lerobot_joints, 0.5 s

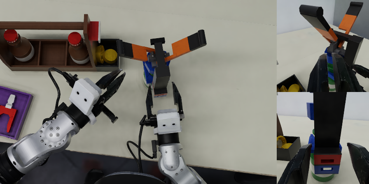R joints -12 -16 44 -8 12 -4 -36, 319 -27 98, 98 21 3, 21 -98 1, 48. L joints -22 66 -19 -40 -66 14 13, 307 66 207, 80 -59 -9, -59 -80 3, 6. Camera 80 3 967, 25 3 -97, 11 -99 0
{"right_j1.pos": -11.6, "right_j2.pos": -16.3, "right_j3.pos": 43.8, "right_j4.pos": -8.2, "right_j5.pos": 11.7, "right_j6.pos": -3.6, "right_j7.pos": -35.6, "right_grip.pos": 59, "left_j1.pos": -22.0, "left_j2.pos": 65.5, "left_j3.pos": -19.1, "left_j4.pos": -40.3, "left_j5.pos": -66.4, "left_j6.pos": 13.8, "left_j7.pos": 12.7, "left_grip.pos": 7}

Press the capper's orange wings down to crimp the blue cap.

{"right_j1.pos": -6.2, "right_j2.pos": -43.3, "right_j3.pos": 34.0, "right_j4.pos": -31.1, "right_j5.pos": 31.9, "right_j6.pos": -3.0, "right_j7.pos": -16.3, "right_grip.pos": 26, "left_j1.pos": -53.2, "left_j2.pos": 70.2, "left_j3.pos": -14.2, "left_j4.pos": -34.0, "left_j5.pos": -95.7, "left_j6.pos": 32.6, "left_j7.pos": 24.6, "left_grip.pos": 0}
